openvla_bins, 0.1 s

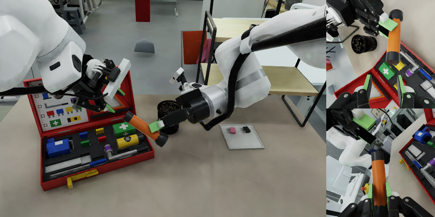R -30 54 603, -88 37 -30, -26 15 95, 26. L -126 -20 579, 38 48 79, -41 85 -32, 44. Camera 582, 3 -79 -61

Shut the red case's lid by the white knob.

128 128 128 128 128 128 0 126 122 130 126 119 117 138
